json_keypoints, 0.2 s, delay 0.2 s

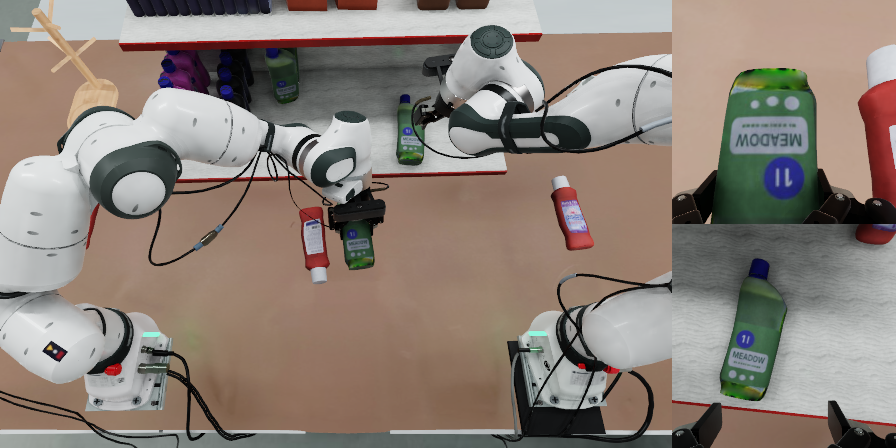R 513 -248 188, 22 -2 -97, 15 -99 5, 88. L 274 -38 17, -44 -5 -89, -14 99 1, 79. Camera -94 15 1044, 36 0 -93, 0 -100 0
{"right": {"points": [485.8, -246.0, 304.9, 504.7, -194.7, 185.0, 520.6, -301.8, 190.8]}, "left": {"points": [327.7, -31.4, 124.3, 267.5, 11.1, 17.5, 281.2, -86.7, 16.5]}}

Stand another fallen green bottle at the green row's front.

{"right": {"points": [488.7, -202.2, 242.8, 537.6, -150.3, 132.1, 530.3, -258.4, 131.3]}, "left": {"points": [327.9, -31.1, 137.6, 270.4, -8.4, 30.6, 278.6, -67.0, 30.1]}}
